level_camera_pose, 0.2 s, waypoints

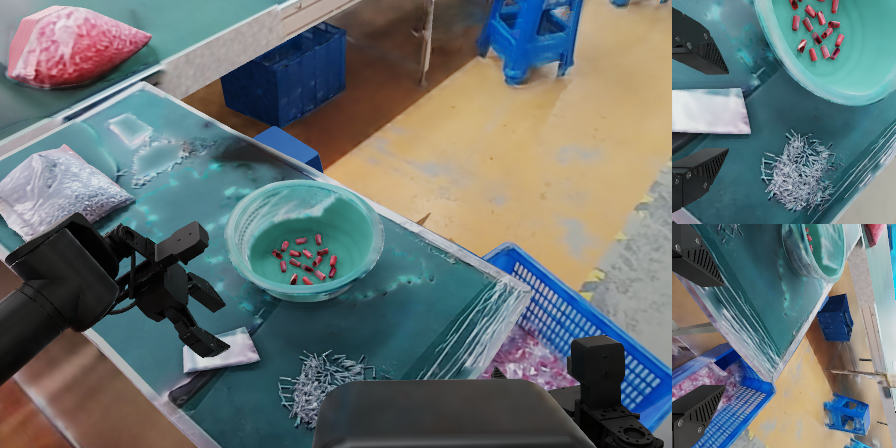R 275 748 389, -14 60 79, 99 2 16, 108. L -210 794 486, 47 88 4, 24 -8 -97, 86. Camera 862, -1 74 67, 100 2 0
R569687347486560579599502516108 L448699371547588504524492403086

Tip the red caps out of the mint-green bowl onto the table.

L454684375546588513518505402086
